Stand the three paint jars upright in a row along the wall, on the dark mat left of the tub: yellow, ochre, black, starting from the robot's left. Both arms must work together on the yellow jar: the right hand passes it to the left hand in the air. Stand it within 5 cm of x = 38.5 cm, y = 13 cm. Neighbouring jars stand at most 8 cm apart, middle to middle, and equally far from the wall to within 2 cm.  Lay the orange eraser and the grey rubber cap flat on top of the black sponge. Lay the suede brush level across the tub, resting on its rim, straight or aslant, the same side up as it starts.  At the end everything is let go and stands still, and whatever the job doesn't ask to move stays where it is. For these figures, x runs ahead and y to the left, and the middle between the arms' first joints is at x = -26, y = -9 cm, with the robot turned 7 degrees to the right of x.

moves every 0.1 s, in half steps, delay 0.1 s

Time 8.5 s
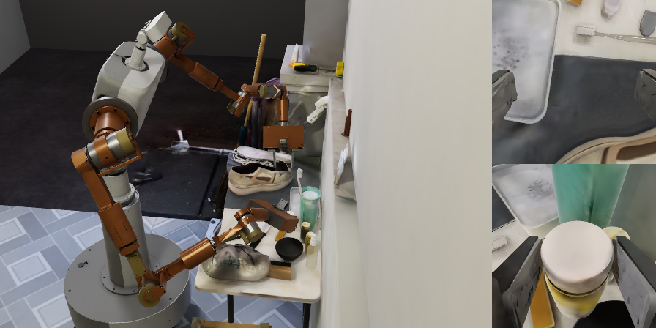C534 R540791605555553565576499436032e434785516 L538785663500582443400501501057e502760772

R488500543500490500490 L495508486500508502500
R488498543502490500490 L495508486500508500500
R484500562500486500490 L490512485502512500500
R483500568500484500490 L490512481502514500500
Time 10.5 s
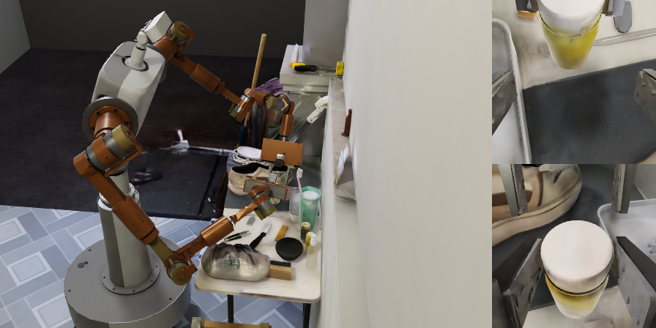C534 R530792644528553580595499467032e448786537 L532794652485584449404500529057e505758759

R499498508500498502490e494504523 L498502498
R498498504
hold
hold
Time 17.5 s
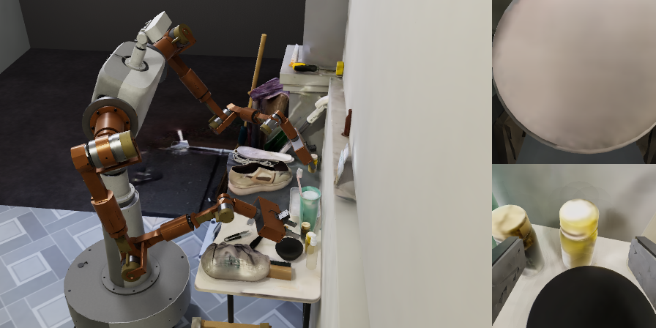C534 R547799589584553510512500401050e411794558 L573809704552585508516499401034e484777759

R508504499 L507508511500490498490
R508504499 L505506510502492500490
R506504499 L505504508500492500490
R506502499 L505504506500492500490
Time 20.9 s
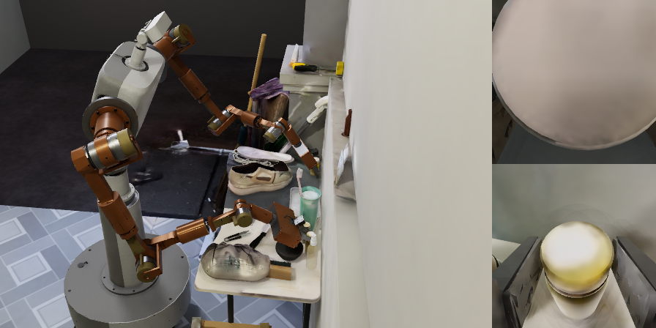C534 R560806590584553509511500401032e424793555 L576816708551584515528500404044e483778757

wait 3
R500472502500496500490 L488482497
R500446502500494500490 L477464494
R498448502500492498490 L466460481500506502500
R492462503500488500490 L457458472500512502500
R494480501500492500490 L472474481498508500500
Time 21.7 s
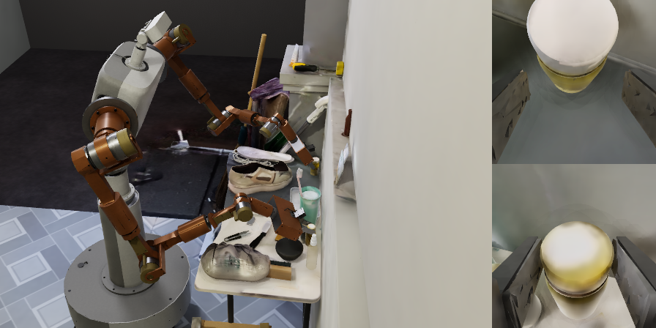C534 R560797591583553513516500401032e426792553 L570809706552585513525500403044e482778756

R488480501500492500490 L479478476498518500500
R476474504500486500490 L472470463500532502500
R473476509500482500490 L473468456500536502511
R471482511498482502490 L480472460500536502511
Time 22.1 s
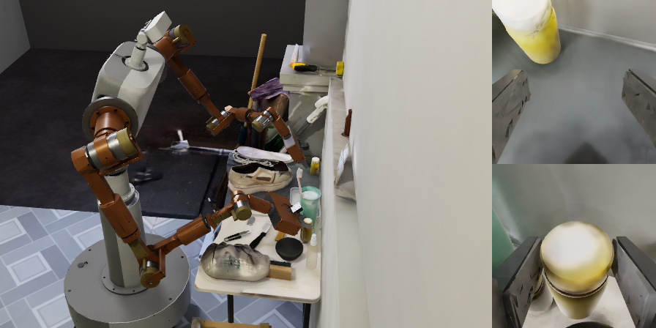C534 R556791592582553521525500403032e427792547 L564803698552585503507500400048e482778757

R469486515498480502490 L484474461500534502500
R468488521500478500490 L484474461500534502500
R469494527500478500490 L484474461500536502500
R469498533500478500490 L486476461500536502500e512494495
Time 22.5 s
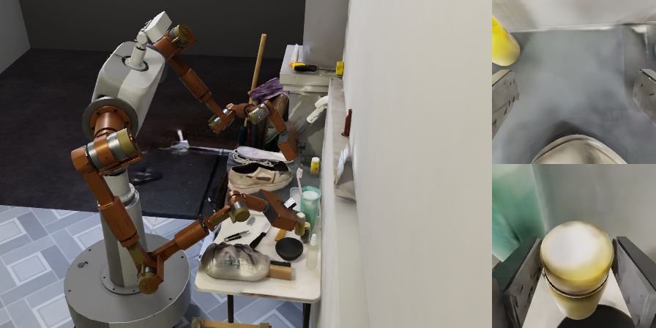C534 R549788597577554535542500409032e428792538 L559797689549587488477500403055e485776759

R474498539500478500490 L486476461500534502500e511492493
R476498543500478500490 L486476461500534502500
R480500544500478500490 L486476461500536502500
R483502546500478500490 L486478463500536502500
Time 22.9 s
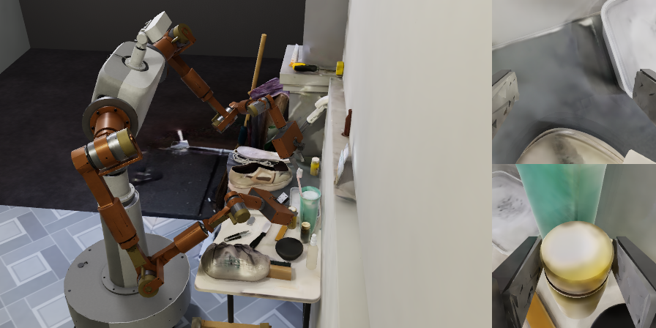C534 R543789606569554548557500418032e429791534 L556792680542587476451500413055e489774759

R483502546500478500490 L484480463500536502500
R485502546500478500490 L484482465500534500500
R487502546502478500490 L484486465500534500500
R485502546502478500490 L483488468500536500500
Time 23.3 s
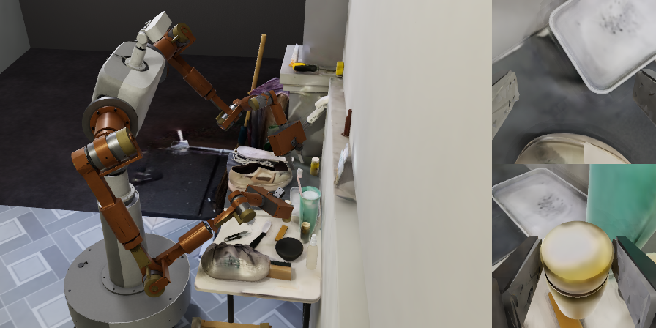C534 R540789615561554558568500427032e432790532 L553789673535588467432500427055e492771759

R484502544500480500490 L483490472500536500500
R486500544500480500490 L481494474500534500500
R488500543500480500490 L479498474500534500500e506496497
R488502541500482500490 L479500476498536498500
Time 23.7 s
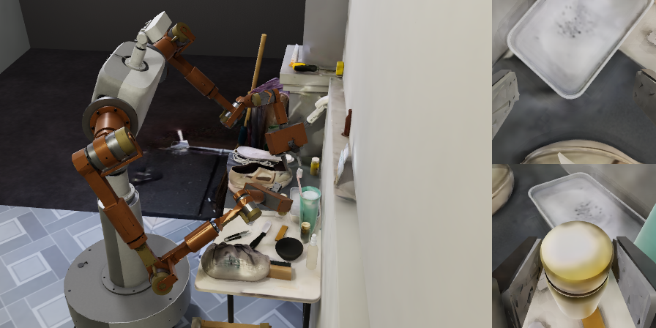C534 R536790626550554568580500440032e438789533 L548787667524588458413501451055e496768759

R488504539500482500490 L480504480498536498500
R488502539500482500490 L478504478498534500500
R490502537502482500490 L478506480498534500500
R489500535502482500490 L476506480498536500500
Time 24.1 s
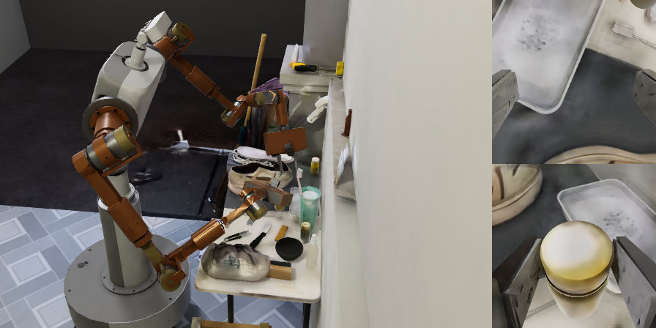C534 R533791634540554574588500452032e443787534 L543788661512587451403500477055e497767759

R491500533500484500490 L476508482498534500500
R491502531500486500490e514498523 L476508480496534498500
R491502529500486500490e511498525 L476510480496534500500
R491500529500486500490 L476512480498536500500
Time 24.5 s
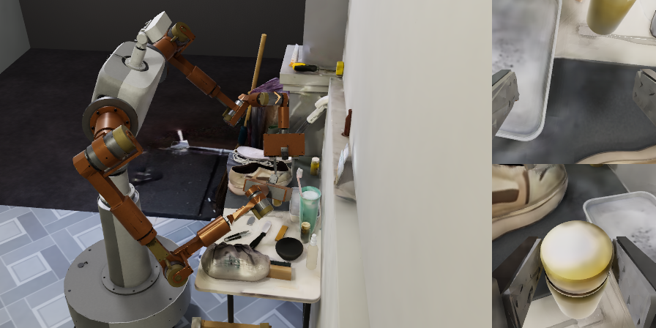C534 R531792641531554578593500463032e447786537 L538790657498586448400500504055e499765758

R494498523502490500490 L475518474498536500500
R496500519500492500490 L473524469498534500500
R497500510 L476524466498522500500
L483522472498512500500
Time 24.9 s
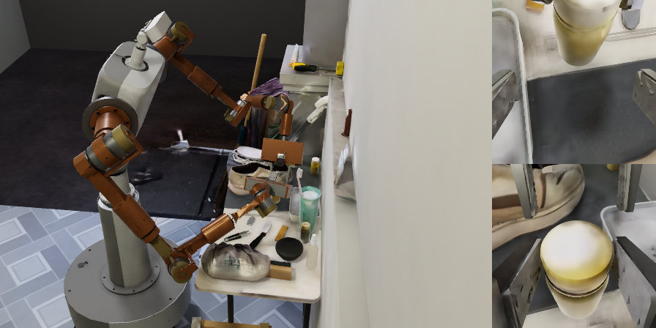C534 R530791645527554580595500469032e449786540 L533795652487585449404501526055e500764755

Re491504513 L488518479500508500500
Re489506515 L492514483
L494512484
L497510486
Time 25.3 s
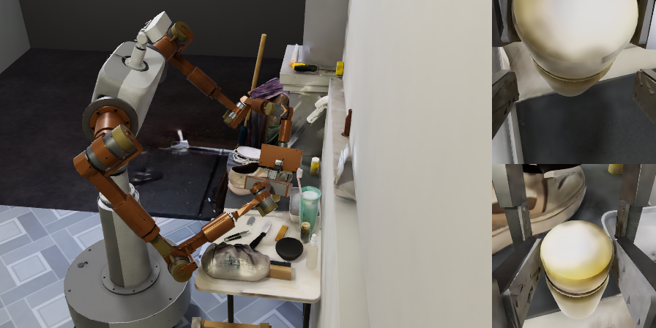C534 R530791645526554580595500469032e449786541 L530798647485585449405500530055e500764752

L497510488
L497508492
L497506494
L497506494
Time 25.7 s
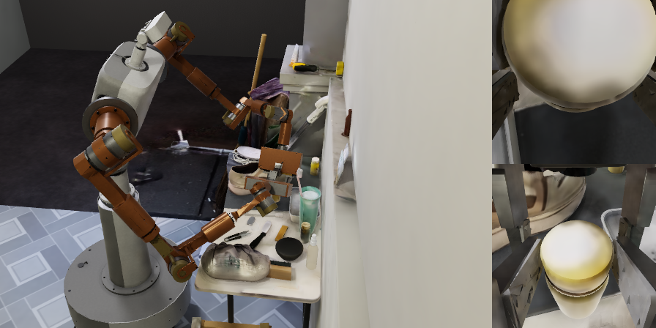C534 R530791645527554580595499469032e448786542 L530799646485585449405501530055e499764750

Re491504515 L497506492
Re489504515 L497506492
L498504496
L500500500498502500460
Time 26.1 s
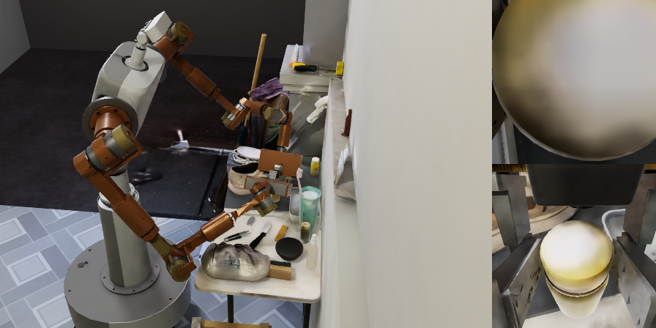C534 R530791645526553580595499469032e447786543 L530801644485585449405501530055e499765749

L500500500498502500460
L500502500500500500466
L500500500500500500467
L500500500500500500467
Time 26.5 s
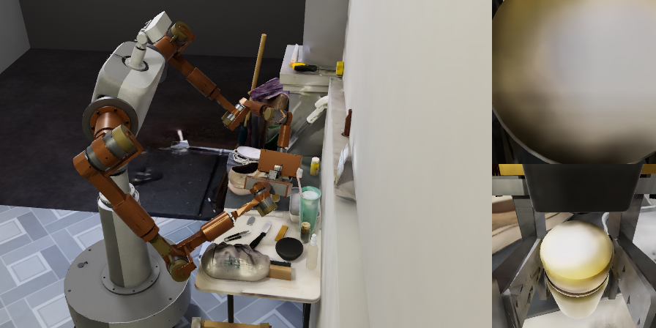C534 R530791645526554580595500469032e447786543 L530801644485585449405501531035e499765749

L500500498500500500467
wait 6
R500502500500500500518
R500500500500500500518
R500500500500500500511
hold
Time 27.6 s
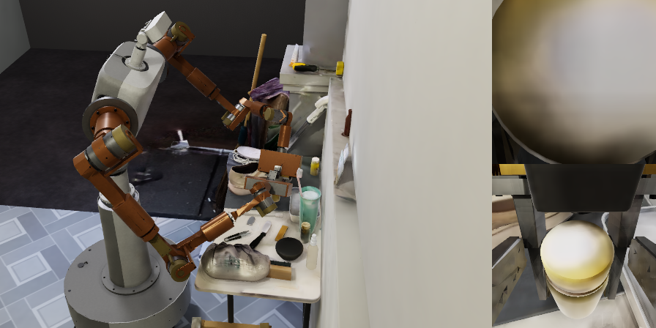C534 R530791645526554580595499469050e447786543 L530801644485585449405501530034e499765750

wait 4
R499494490 L511484525500490500490
R496490480 L521470548500478500490
R494492484 L518478540500482500490
R496494480 L517480530500478500490
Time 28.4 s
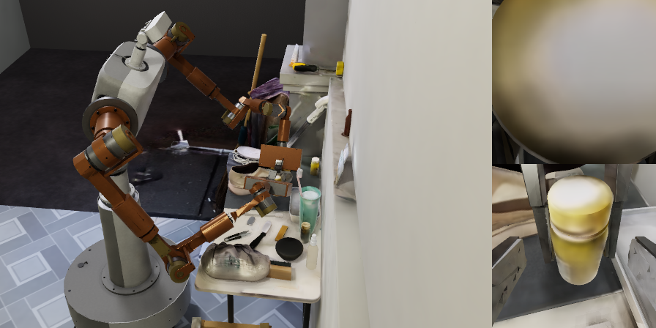C534 R530789643527553580595499469050e447787542 L533797651490585448402501520034e498766754

R497492474500502500500 L523476530502468500490
R501496470500504500500 L523478526502466500490
R503498468500504500500 L525480524500464500490
R506500461500508500500e479506488 L525482524500464500490
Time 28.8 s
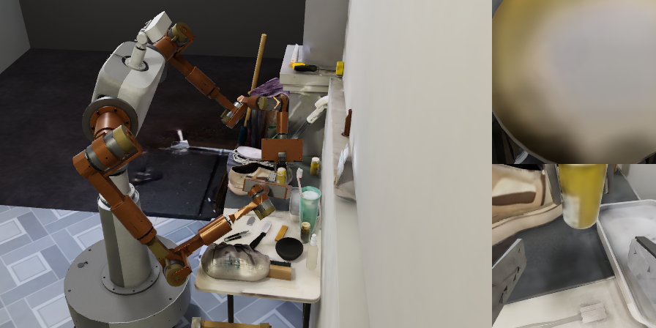C534 R530788637528553580594499467050e445787538 L537792656503585447400500494034e496767758

R510504455500510500500e477506486 L527486525502466500490
R511508453500510500500 L529488525502466500490
R515508450500512500500 L529490525500466500490
R517510448500514500500 L531494527500466500490
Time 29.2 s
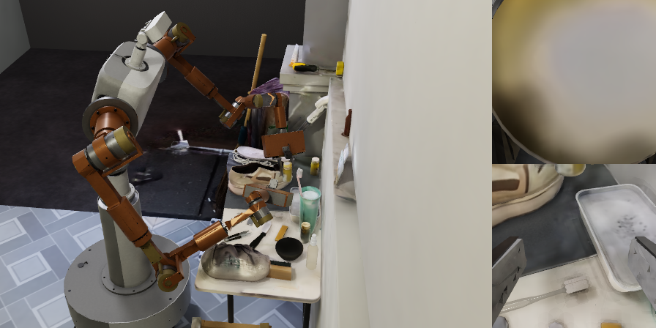C534 R532789627534553578592499460050e440788534 L544789661517585451405500468034e494769760

R517510448500514500500 L531496527500464500490
R517512450500514500500 L531502527500464500490e481516492
R519512450500514500500 L531506527500466500490
R519514450500512500500 L529508525500466500490
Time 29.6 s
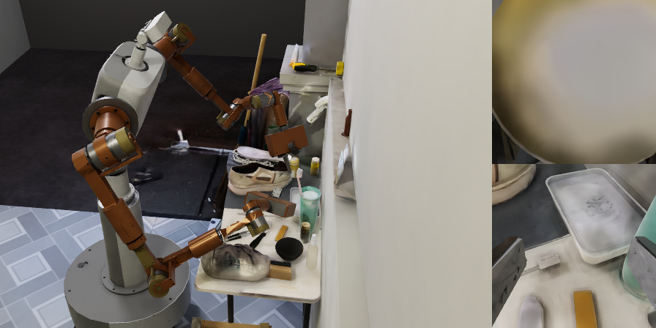C534 R536791616543553574587499450050e436788530 L551789668530585457418500443034e491772759

R519514450500512500500 L531512527500464500490
R519512452500514500500 L531516527500464500490
R519514452500514500500 L529518527500466500490
R521516452500514500500 L529522527500466500490
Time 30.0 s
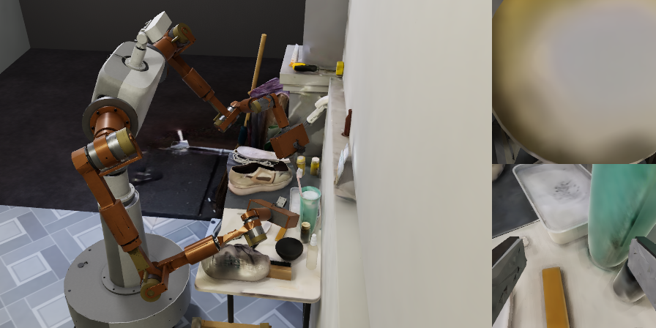C534 R540793607549552570582499443050e433789527 L557791673539585465434500425034e489774758

R523516453500514500500 L529524529500464500490
R518514464500512502500 L527526529500464498490
R515512470500510502500 L527528529500466498490
R514510480500506500500 L527532531500466500490
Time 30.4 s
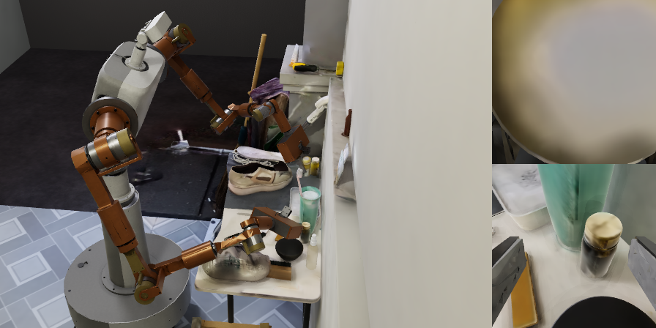C534 R545797597556553564576500435050e430789525 L564798680548585479460500408034e485776755

R511508489500504500500 L527534533500466500490
R510506497 L525534532500468500490
R508504499 L521526526502474500490
R506504499500502500500 L516520520502480500490
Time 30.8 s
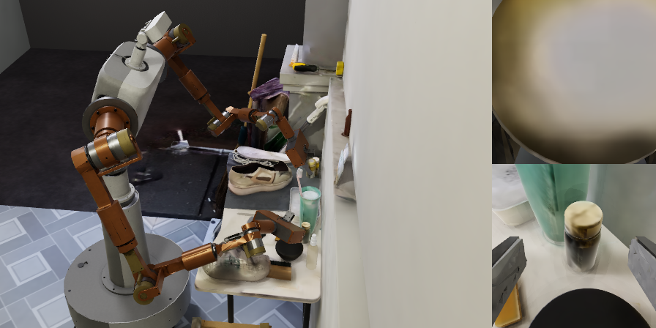C534 R547799595557553563574500433050e430789525 L570805687552585491483500401034e483778753

L509512511500488500490e491506489
R504504504 L507510509500490500490e491506489
R505504506 L509512511500488500490
R504504504 L509512509500490498490
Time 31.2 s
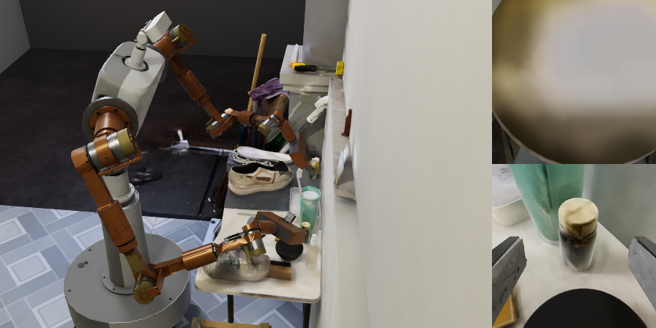C534 R548799595557553562573500432050e430789525 L571807690552585496492500400034e482778751

R504504504 L507508507500492498490
R504502504 L505506508500494500490
R502502504 L505506506500494500490
R502502504 L505506506500494500490
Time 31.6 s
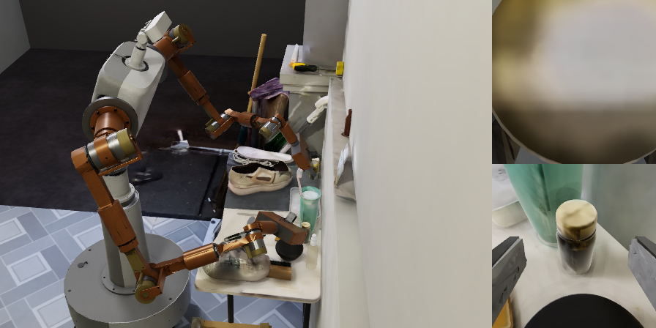C534 R549800596558553562573500432050e431789526 L573809691553585499498500400034e481779750

R502502502 L505506506500494500490
R504502502 L505506508500494500490
L502504504
hold
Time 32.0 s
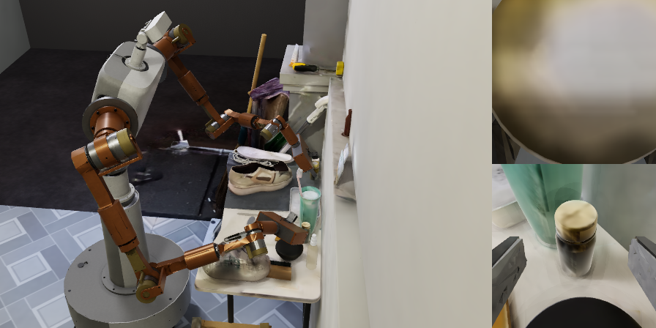C534 R549800596558553562573500432050e431789526 L574810693553585501502500400034e481779749

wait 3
R509510511 L500508500
R518516522 L500516500
R518514522 L500516500
R514510517 L500512500
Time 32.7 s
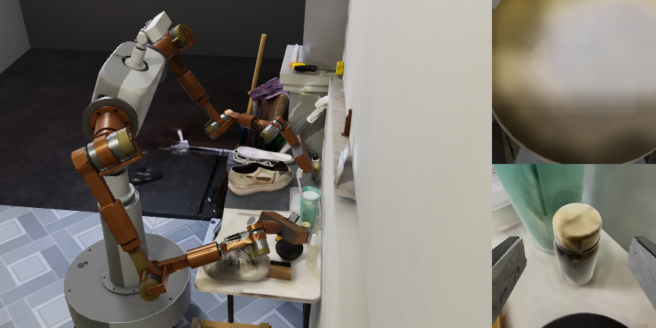C534 R552803600558553562573500432050e433789529 L574812693553585501502500400034e481779749

R511508513 L500508500
R509508511 L500508500
R509506509 L500506500
R507504507 L500506500
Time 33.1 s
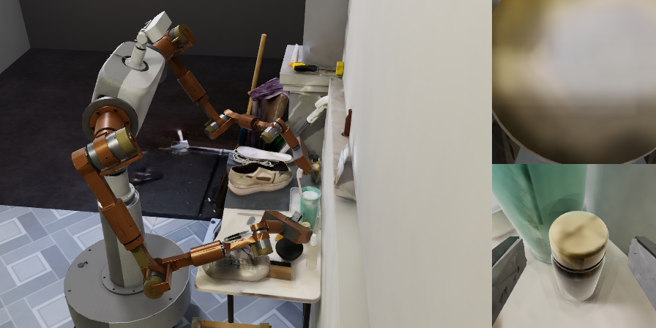C534 R554805602557553562573500432050e435789531 L574814693553585501502500400034e480779750

R505504506 L500506500
R505504506 L500504500
R507504507 L500504500
R505504506 L500504500
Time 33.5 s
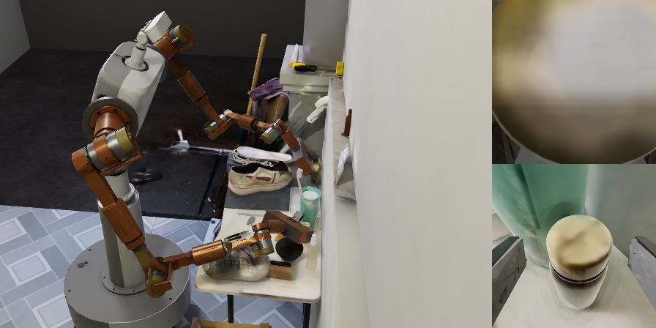C534 R555806603557553562573500432050e436789532 L574815693553585501502500400034e480779750

hold
hold
hold
hold
R500500500500500500460 L500500500500500500514
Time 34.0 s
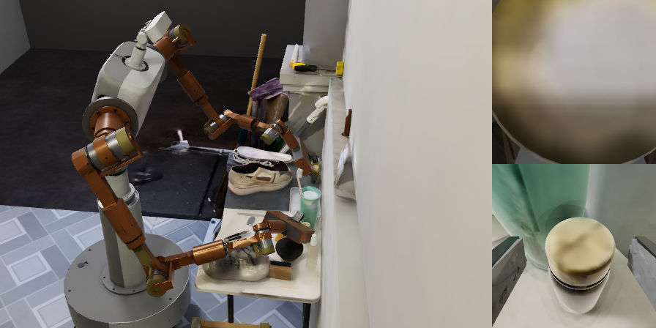C534 R556806604557553562573500432050e436789533 L574815693553585501502500400034e480779750

R500500500500500500460 L500500500500500500510
R500500500500500500470
R500500500500500500471
R500500500500500500471
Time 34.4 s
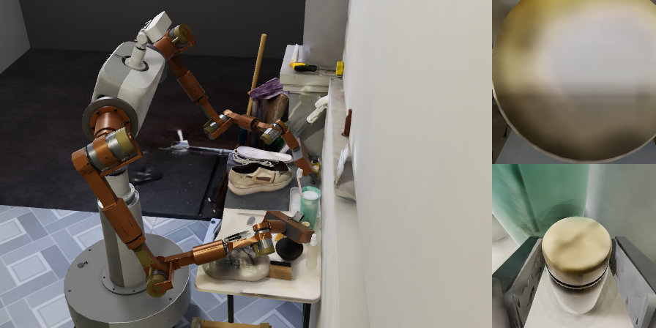C534 R556806604558553562573500432031e436789533 L574815693553585501502500400045e480780750

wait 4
R498490500 L484476500500502502500
R496478500 L468452499
R492478499 L461446490498514504500
R488482497 L458448482499524506500
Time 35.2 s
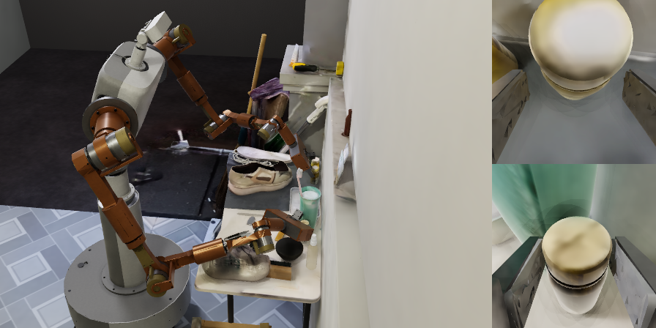C534 R555804604557554562574500432031e436789533 L570809692552585499499500400045e480780750

R490490499 L471466487500516504500
R484490500 L478468482500522504511
R476486500500496500490 L473462471500534504511
R470488505 L476464466500538504500
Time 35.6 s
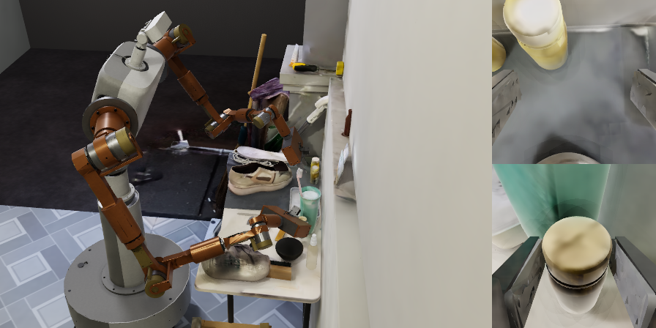C534 R551800605557553563575500433031e434789532 L562800687547587488477499403055e482778751

R469490507500496500490 L481470468502538504500
R471492513500494500490 L483472468502536504500
R474492517500494500490 L483474468500536504500
R474492523500492500490 L483476468500538502500e516490494
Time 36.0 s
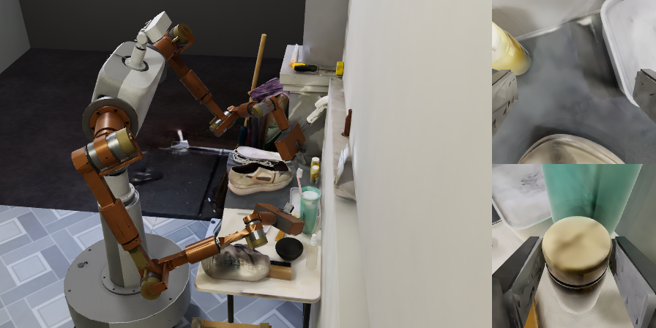C534 R545798606555553565577499436031e432790531 L557794679539589477450499413055e486776752

R477492526500492500490 L483480468502538500500e514490495
R477490534500492500490 L481484468500536500500
R476488543500490500490 L479486468500536500500
R477490547500488500490 L479490470500538500500
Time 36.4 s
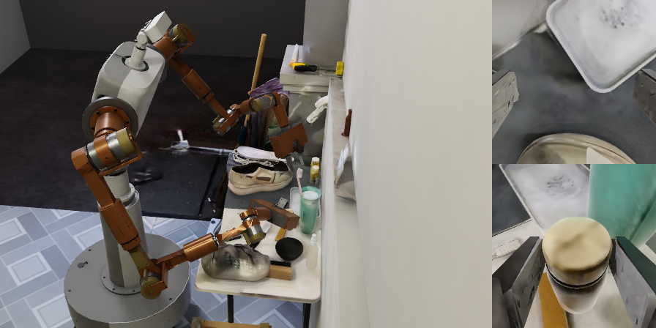C534 R540797613550554568581499441031e432790532 L553790672531589468428500431055e489773752

R479490548500490500490 L479490470498538500500
R481492548500490500490 L477494474498536500500
R483490548500488500490 L477496474498536498500
R485490548502488500490 L477500476498538498500
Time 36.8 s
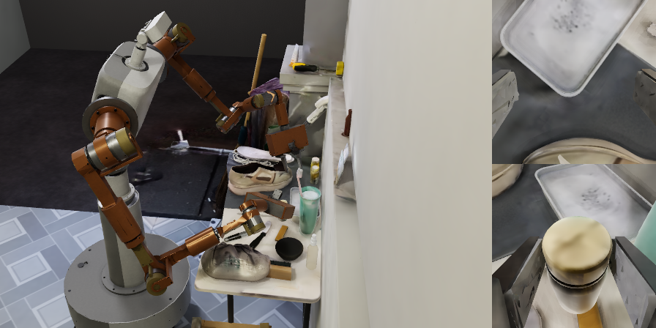C534 R535794624544554572586499448031e435790536 L548789666521589459411500455055e492771753

R485492548502488500490 L476502478498538498500
R487492546500488500490 L476502478496536498500
R488492543500488500490 L476504478496536500500
R490492541500488500490 L474506479496536500500
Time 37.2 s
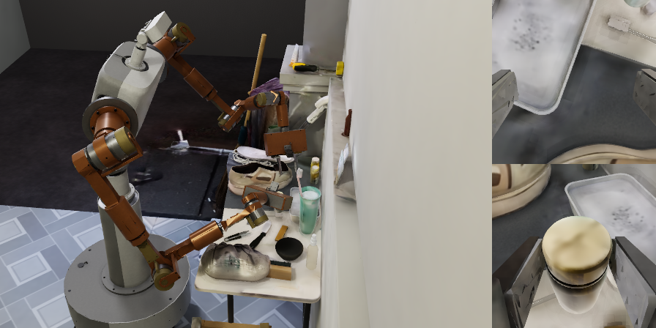C534 R532793634537553576590499456031e439789540 L542789661509587452402500482055e494770754

R490492539500486500490 L474506479496538498500
R491494535500486500490 L474508481496538500500
R495496531500488500490 L476508478496536500500
R496496524500490500490 L473516471496536500500
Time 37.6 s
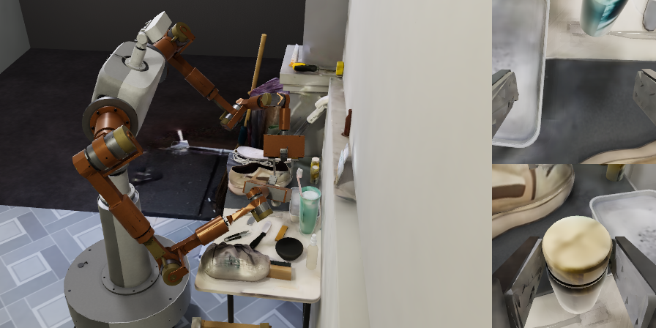C534 R530792641529554579594499466031e443788543 L536791657495586449401501511055e496768753

R496496521500492500490 L470522465496534500500
R497498510 L482514478498520500500
L490514483498508500500
L490520477498506500500
